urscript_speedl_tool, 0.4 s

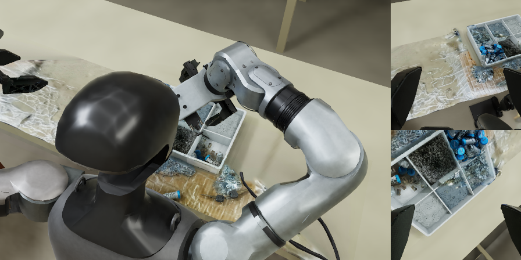R 2 554 454, -33 89 32, -50 -45 74, 82. L -287 478 459, 58 58 57, 72 -3 -70, 82. Camera 715, 0 82 57, 100 0 0

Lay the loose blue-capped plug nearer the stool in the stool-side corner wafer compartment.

speedl(in_tool([0.150, -0.087, 0.117, 0.64, 0.34, -1.23]), a=5) # right
rq_move(0) # right
speedl(in_tool([0.000, 0.000, 0.000, 0.00, 0.00, 0.00]), a=5) # left
rq_move(0) # left
